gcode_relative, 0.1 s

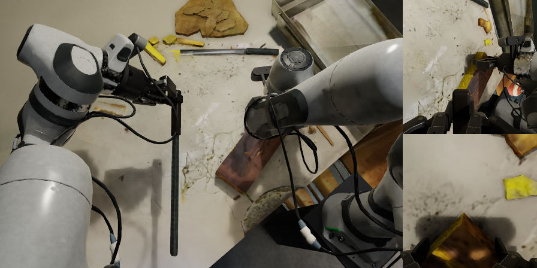R 383 -336 22, -1 -4 -100, -52 -86 4, 90. L 526 -83 237, -43 -55 -71, -43 -57 70, 25. Camera 233 58 943, 24 -19 -95, -61 -79 0

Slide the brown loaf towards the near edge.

T2 G91 G1 X0.0 Y-0.1 Z-0.4 A0.0 B0.0 C0.0 S0.2
